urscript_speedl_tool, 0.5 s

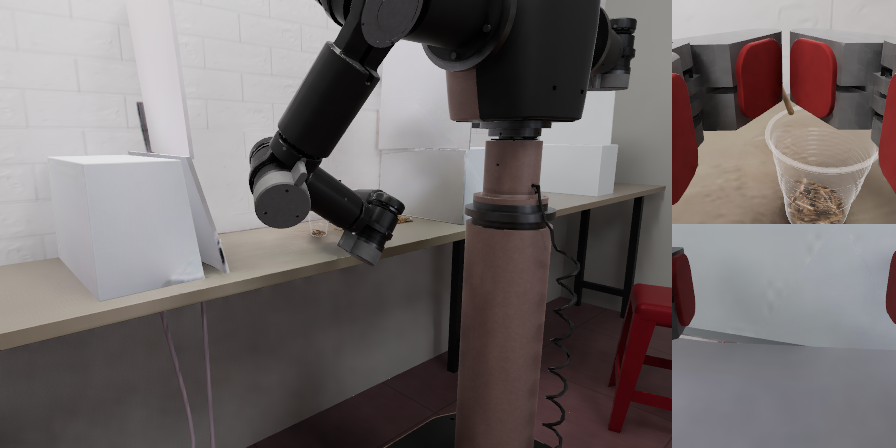R 387 -53 1454, -20 95 23, 61 31 -73, 106. L -68 155 1195, -40 9 91, 92 3 39, 7. Camera 258, 0 19 98, 100 0 0

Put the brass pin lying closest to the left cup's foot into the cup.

speedl(in_tool([0.000, 0.000, 0.000, 0.00, 0.00, 0.00]), a=5) # right
rq_move(0) # right
speedl(in_tool([0.001, 0.022, 0.000, -0.02, 0.00, 0.00]), a=5) # left
rq_move(238) # left
